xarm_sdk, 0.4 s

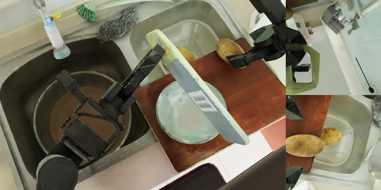R 370 -343 295, 41 15 -90, 30 -95 -2, 94. L 407 -107 421, 39 -91 12, -38 -4 92, 11. Camera 163 53 1015, 27 -14 -95, -45 -89 0
right.set_servo_cartesian([370.1, -342.9, 294.5, -178.6, -25.9, 16.6])
right.set_gripper_position(743)
left.set_servo_cartesian([407.3, -106.5, 420.6, 82.6, -21.2, 25.8])
left.set_gripper_position(89)

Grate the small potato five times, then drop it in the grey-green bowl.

right.set_servo_cartesian([375.4, -343.4, 263.0, -178.6, -25.9, 16.6])
right.set_gripper_position(680)
left.set_servo_cartesian([407.1, -106.7, 420.8, 82.6, -21.2, 25.8])
left.set_gripper_position(0)
